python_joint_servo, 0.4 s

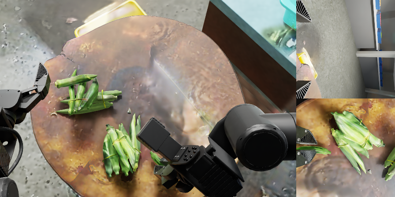R joints -55 -50 84 -127 -108 45 -59, 309 -62 173, 29 23 -93, 65 -76 1, 12. L joints -1 10 -1 -118 8 41 -7, 580 214 294, 94 -17 -29, -18 -98 0, 108. Camera 148 11 957, 39 -9 -92, -21 -98 0
right.servo_j([-0.953, -0.865, 1.459, -2.216, -1.885, 0.779, -1.027])
right.gripper.move(0.012)
left.servo_j([-0.011, 0.174, -0.012, -2.067, 0.142, 0.719, -0.115])
left.gripper.move(0.108)

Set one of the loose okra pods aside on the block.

right.servo_j([-0.934, -0.857, 1.470, -2.196, -1.846, 0.770, -1.003])
right.gripper.move(0.005)
